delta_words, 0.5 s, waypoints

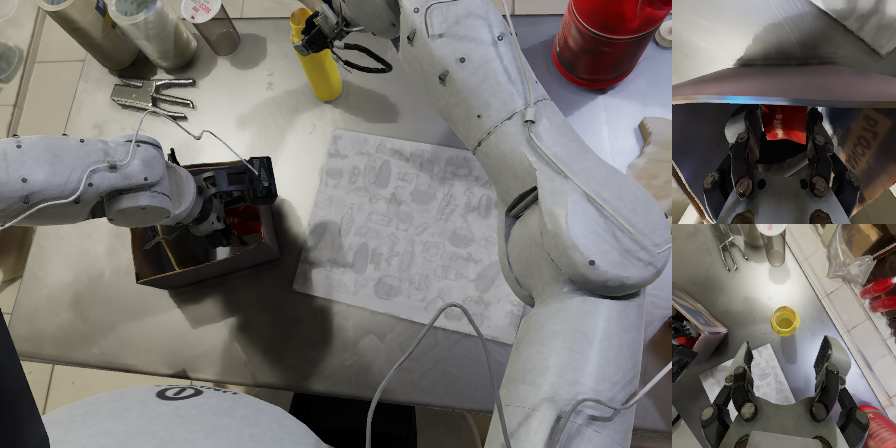R -141 649 481, -51 77 39, 62 0 79, 89. L -318 820 245, 17 98 5, 22 1 -97, 58. Camera 863, -17 95 27, 98 18 0

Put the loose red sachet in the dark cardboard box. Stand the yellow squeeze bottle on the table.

R right 0 open 1 L left 1 down 14 tipaway 0 close 41
